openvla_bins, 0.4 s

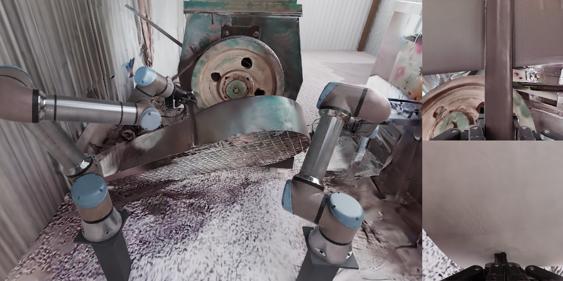R 455 34 1426, -93 33 16, -21 -83 51, 0. L -92 -182 1162, 52 18 83, -85 19 49, 33. Camera 1368, 1 -83 -55

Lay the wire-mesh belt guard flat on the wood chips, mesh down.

128 143 140 126 127 127 0 134 135 136 130 126 131 0
